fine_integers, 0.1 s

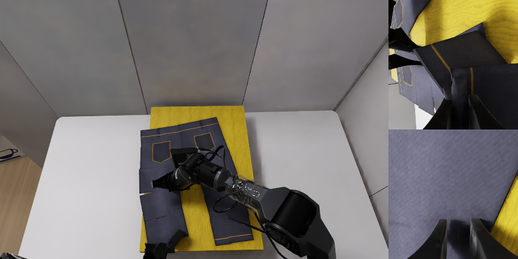R 302 75 105, 15 31 -94, 24 -93 -27, 16. L 103 96 155, 80 -26 -54, -56 2 -83, 11. Camera -12 15 941, 53 -1 -85, -2 -100 0
30170,7539,10464,-28164,-3130,-2624,1602,10278,9602,15483,-15537,18199,-11128,1148

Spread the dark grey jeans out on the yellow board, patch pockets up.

30385,7229,10270,-28316,-3055,-2660,1568,9789,9600,15225,-15856,18249,-11034,0
